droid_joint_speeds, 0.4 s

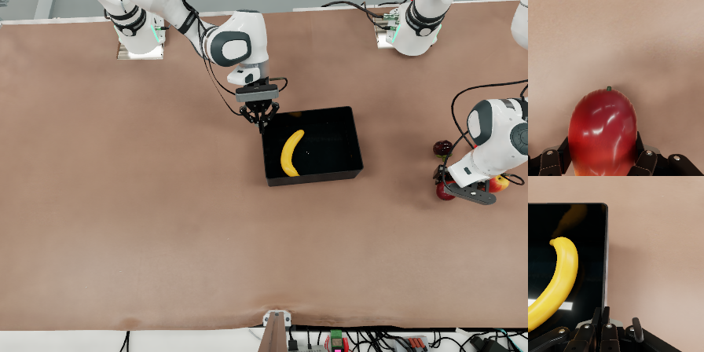R joints 17 33 40 -118 -91 137 116, 416 -21 91, 60 9 -80, 15 -99 0, 6. L joints 7 28 -2 -122 3 151 20, 568 589 23, 0 1 -100, -30 -95 -1, 62. Camera 889 57 1028, -31 -6 -95, -5 100 -5

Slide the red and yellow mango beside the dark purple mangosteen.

[0.00, 0.00, 0.00, 0.00, 0.00, 0.00, 0.00, 1.00, 0.00, 0.00, 0.00, 0.01, 0.00, -0.01, 0.00, 0.75]
